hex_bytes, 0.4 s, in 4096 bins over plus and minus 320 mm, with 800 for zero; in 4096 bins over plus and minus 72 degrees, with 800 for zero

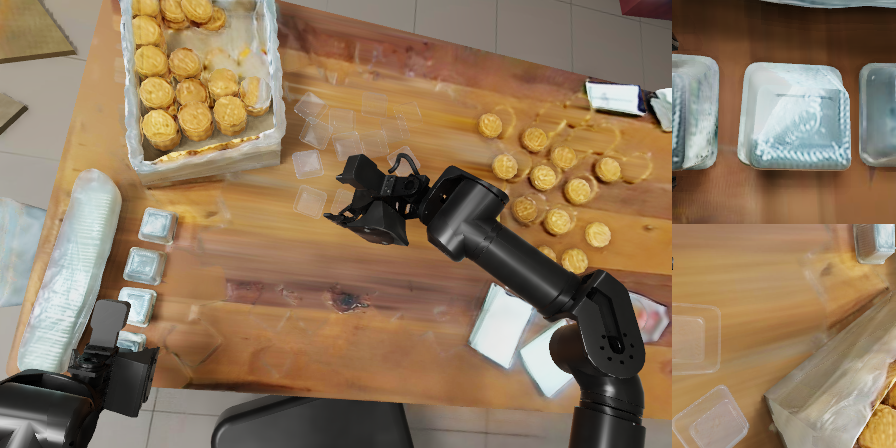R 160 844 234, -60 78 19, 31 0 95, 78. L -245 927 -72, -5 97 22, 98 8 -16, 74. Camera 948, 19 96 20, 98 -19 0

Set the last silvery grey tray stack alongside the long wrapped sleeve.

8008008008008008003F48077FC7777FC8048004B3
